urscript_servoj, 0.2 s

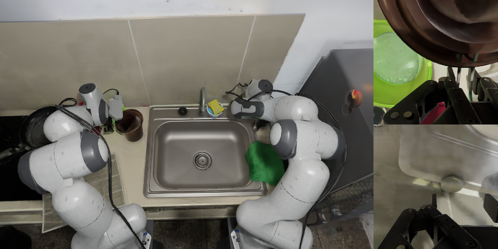R joints -27 30 23 -118 -8 167 -19, 686 -304 106, 38 12 -92, -28 96 1, 68. L joints 27 14 -13 -127 5 141 -89, 535 414 122, 0 -1 -100, -99 -15 0, 25. Camera -83 14 1208, 50 -1 -87, -3 -100 -1
servoj([-0.4722, 0.5236, 0.4049, -2.0530, -0.1335, 2.9180, -0.3331]) # right
rq_move(58) # right
servoj([0.4768, 0.2508, -0.2274, -2.2084, 0.0870, 2.4660, -1.5526]) # left
rq_move(182) # left

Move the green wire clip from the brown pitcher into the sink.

servoj([-0.4388, 0.5503, 0.3773, -2.0191, -0.1495, 2.9292, -0.3136]) # right
rq_move(57) # right
servoj([0.4782, 0.2512, -0.2285, -2.2046, 0.0872, 2.4615, -1.5533]) # left
